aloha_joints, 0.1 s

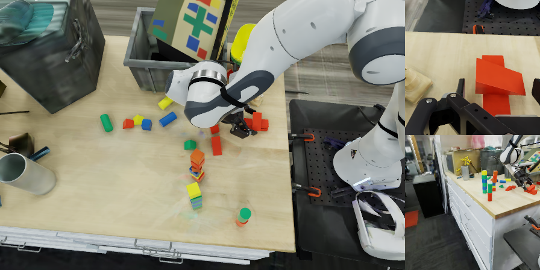R joints -7 30 -2 -111 -8 88 -9, 363 -100 32, -81 -2 -59, -2 100 0, 82. Camera 508 364 824, 4 -45 -89, -100 -8 0
[-0.126, 0.522, -0.041, -1.938, -0.131, 1.535, -0.164, 0.93]

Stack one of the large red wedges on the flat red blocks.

[-0.125, 0.522, -0.041, -1.938, -0.131, 1.535, -0.163, 0.47]
